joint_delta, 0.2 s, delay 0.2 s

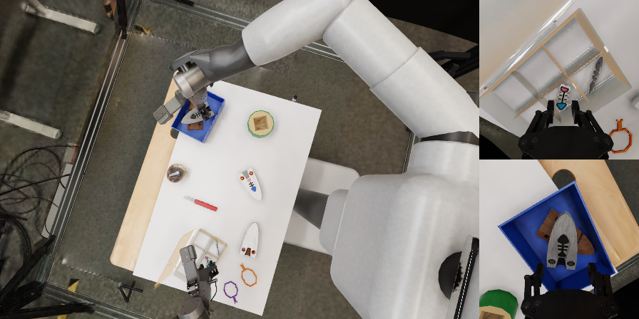R joints 91 31 -125 -64 73 48 24, 527 -246 111, 12 3 -99, 76 -64 8, 67. L joints -75 63 109 -98 -54 48 -20, 365 287 60, 8 -11 -99, -82 -57 0, 28. Camera 325 -62 927, 2 -6 -100, -97 -25 -1

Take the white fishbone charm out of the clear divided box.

R500500500500500500500501 L516486501518498486508499
